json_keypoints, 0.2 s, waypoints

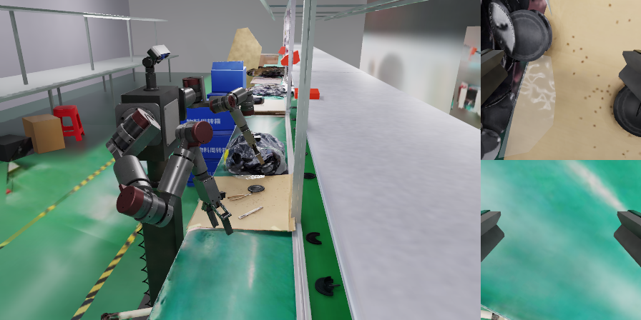R 323 -473 126, 32 0 -95, 61 -76 21, 82. L 412 215 131, 42 20 -88, 28 -96 -9, 82. Camera 489 -1495 754, -10 93 -34, 99 11 0
{"right": {"points": [284.8, -472.5, 240.1, 291.7, -433.8, 115.7, 354.1, -512.0, 136.9]}, "left": {"points": [362.1, 190.6, 236.8, 426.5, 166.3, 126.1, 397.9, 264.0, 135.2]}}

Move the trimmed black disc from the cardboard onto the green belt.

{"right": {"points": [284.8, -472.4, 240.1, 291.6, -433.5, 115.8, 354.1, -511.7, 136.8]}, "left": {"points": [358.2, 142.2, 193.6, 434.9, 110.1, 93.1, 413.9, 210.0, 97.1]}}
